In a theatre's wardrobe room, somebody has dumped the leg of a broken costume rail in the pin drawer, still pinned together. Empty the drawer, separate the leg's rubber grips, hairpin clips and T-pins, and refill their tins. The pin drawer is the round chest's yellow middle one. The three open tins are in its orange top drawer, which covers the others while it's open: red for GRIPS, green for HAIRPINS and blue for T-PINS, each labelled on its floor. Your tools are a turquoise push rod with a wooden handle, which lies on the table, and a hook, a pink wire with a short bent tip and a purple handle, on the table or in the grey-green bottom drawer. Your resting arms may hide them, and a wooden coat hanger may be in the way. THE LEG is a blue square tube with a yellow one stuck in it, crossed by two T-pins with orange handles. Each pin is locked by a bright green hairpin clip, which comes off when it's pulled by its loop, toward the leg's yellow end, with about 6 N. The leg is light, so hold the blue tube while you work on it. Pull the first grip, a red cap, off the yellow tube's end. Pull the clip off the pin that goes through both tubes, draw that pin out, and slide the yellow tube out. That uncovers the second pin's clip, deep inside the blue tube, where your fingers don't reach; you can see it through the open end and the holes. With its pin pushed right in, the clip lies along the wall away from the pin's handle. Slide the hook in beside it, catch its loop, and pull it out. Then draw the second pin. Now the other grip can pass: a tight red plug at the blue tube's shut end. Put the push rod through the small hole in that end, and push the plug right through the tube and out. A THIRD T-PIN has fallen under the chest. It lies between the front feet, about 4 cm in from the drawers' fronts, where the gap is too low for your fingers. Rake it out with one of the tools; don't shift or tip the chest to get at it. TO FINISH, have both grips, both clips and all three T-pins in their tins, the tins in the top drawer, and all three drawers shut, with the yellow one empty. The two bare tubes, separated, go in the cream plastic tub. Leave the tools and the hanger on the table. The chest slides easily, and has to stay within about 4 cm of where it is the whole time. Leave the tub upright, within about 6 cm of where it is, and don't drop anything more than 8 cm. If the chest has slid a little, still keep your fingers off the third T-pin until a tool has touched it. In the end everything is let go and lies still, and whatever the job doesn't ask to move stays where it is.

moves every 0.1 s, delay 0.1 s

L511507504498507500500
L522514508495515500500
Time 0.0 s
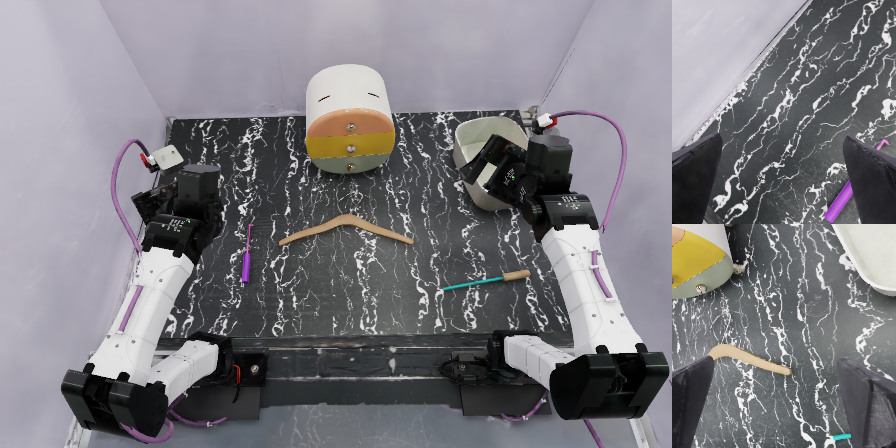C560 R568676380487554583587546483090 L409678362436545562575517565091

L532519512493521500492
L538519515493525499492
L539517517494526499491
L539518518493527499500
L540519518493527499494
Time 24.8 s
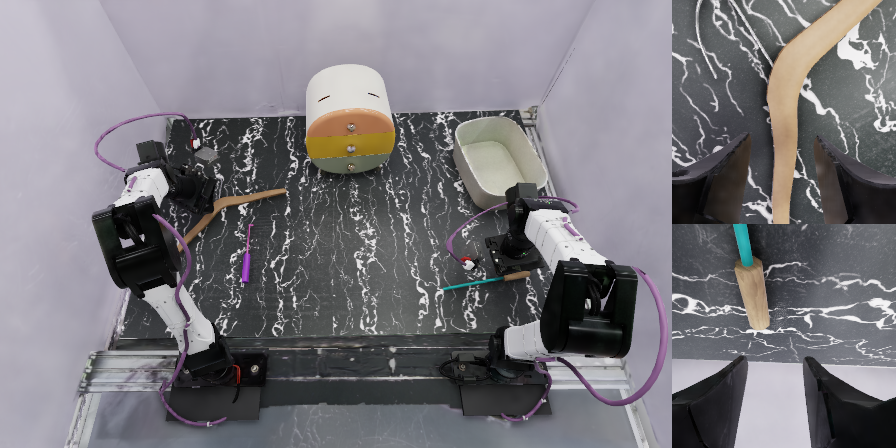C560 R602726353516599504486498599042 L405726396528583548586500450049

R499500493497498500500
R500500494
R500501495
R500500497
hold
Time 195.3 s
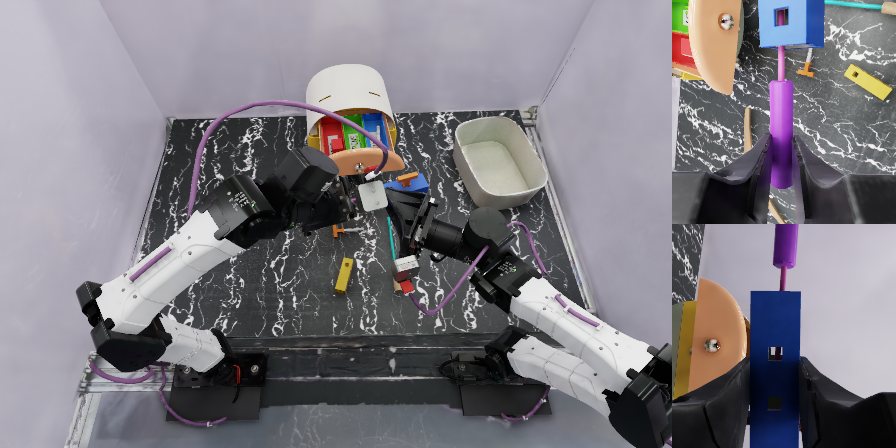C560 R515663357408501540499400500032 L490661352547570554526548416016

L497510498497501505490
L495507497498501504490
L492507496497501504490
L488508495497501505490
L486508494496501505490
L484508492496502506490
L481508491496502506490
R500498499 L480508491495502507490
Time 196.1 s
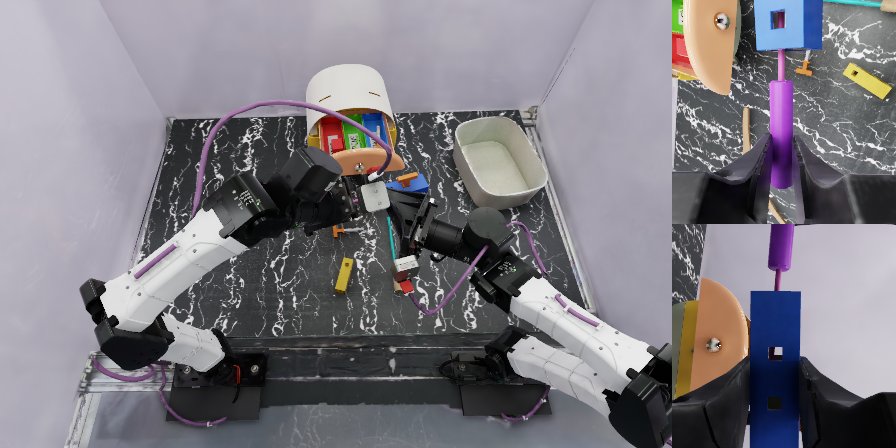C560 R515663357409501540499400500032 L491662352546571554525547416016

R500498499 L477508490495501507490
R500498500 L476508490495501507490
R500498500 L477508490495502507490
R500497499 L476507490495502507490
R500497500 L476507490496502507490
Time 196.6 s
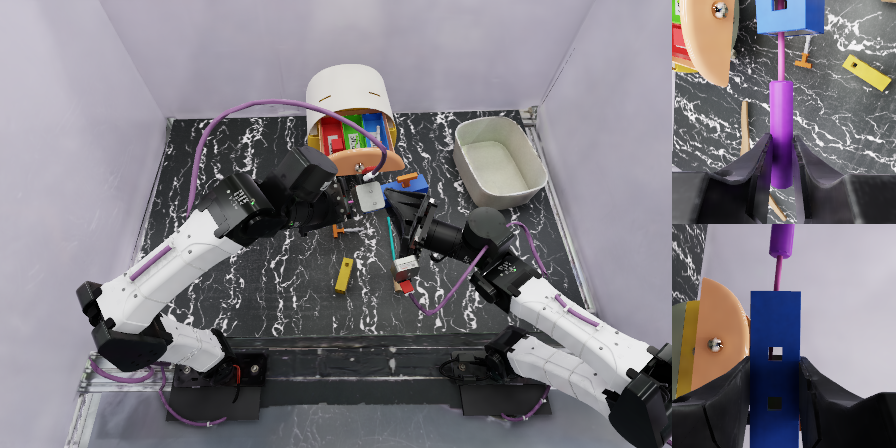C560 R515663357409501540499400500032 L488662351545572553525547415016

R500497500 L476507490496502507490
R500498499 L476506490496502506490
R500497499 L475506490496501506490
R500498500 L477506491496501506490
L478507491496501506490
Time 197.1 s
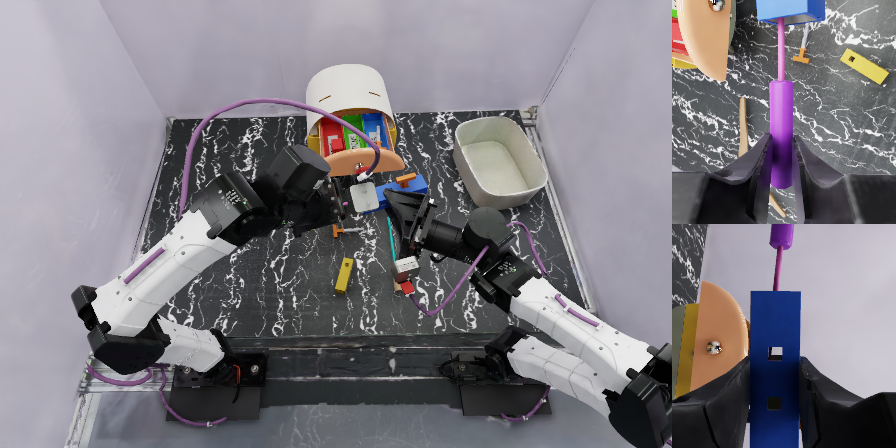C560 R514663356408501539499400500032 L486662350545573552525545414016

L478507491497501507490
R501499501 L478507491497501507490
R501499502 L478507492497501507490
R502499502 L479507492497501507490
R502500502 L480508492497500507490
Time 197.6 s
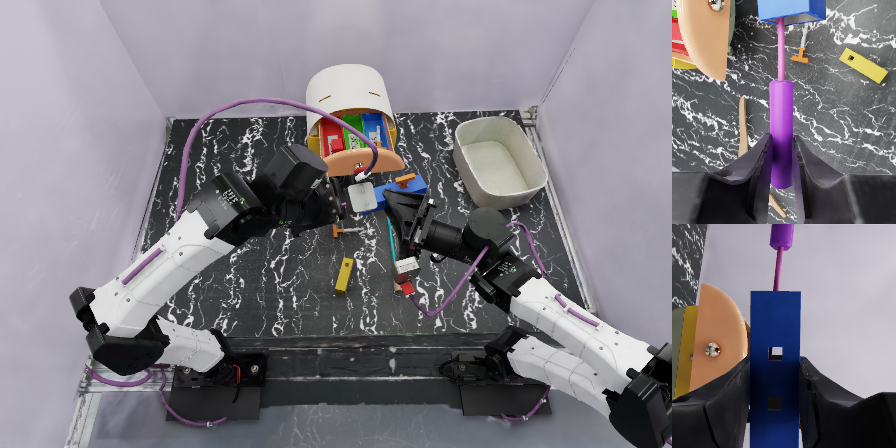C560 R514663356408501538499400500032 L485662350546573551524545414016

R503500503 L500500500500500500490
R503500503 L500500500
R504501504
R503501504 L500502500
R503501503 L496504499499499502490
R503501504 L494506498498499504490
R503501503 L492508497497499505490
R503501503 L489509496497499506490
R503501503 L490509496497499506490
R503501503 L488510496496499506490
R503501503 L486512495496498507490
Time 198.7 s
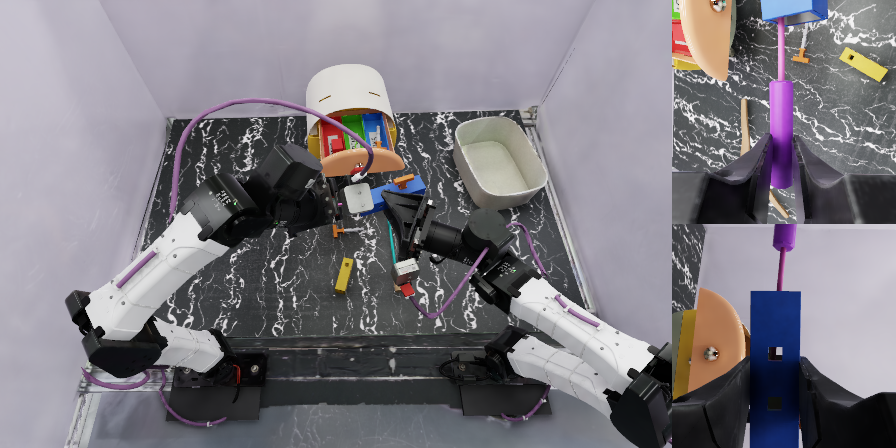C560 R513662355407500537500400499032 L485661350547572551523545414016

R502502503 L485512495496498508490
R498500498 L492509496497499505490
R492498492500494501490 L501508498498501503490
R492497492501494501490 L506508500498501502490
R493496492501494501490 L506507500
